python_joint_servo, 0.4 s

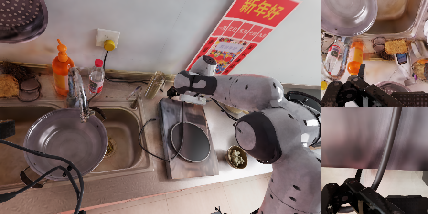R joints 14 40 -16 -104 16 142 -5, 654 -319 13, 2 0 -100, 15 99 0, 88. L joints 1 -63 11 -159 7 127 2, 352 373 401, 50 1 -87, -3 100 0, 88. Camera 158 195 828, 45 -40 -80, -20 -92 35
right.servo_j([0.241, 0.697, -0.285, -1.807, 0.281, 2.482, -0.079])
right.gripper.move(0.088)
left.servo_j([0.012, -1.104, 0.188, -2.781, 0.120, 2.211, 0.040])
left.gripper.move(0.088)

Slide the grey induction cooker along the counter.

right.servo_j([0.257, 0.648, -0.290, -1.899, 0.273, 2.505, -0.085])
